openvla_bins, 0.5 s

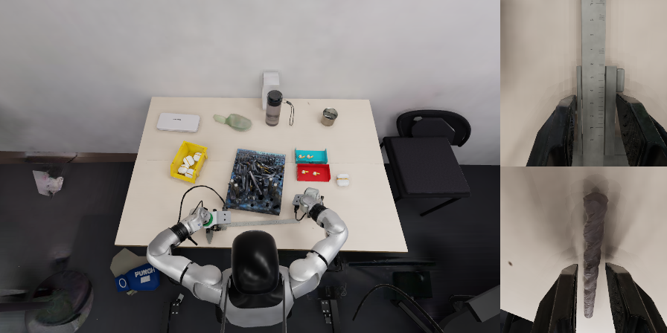R 285 201 1086, 29 54 79, 40 -82 41, 20. L -127 248 1068, 37 40 83, 5 89 -45, 29. Camera 1076, -1 -45 -89

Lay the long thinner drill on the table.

127 123 118 129 127 129 83 128 128 128 128 128 128 0
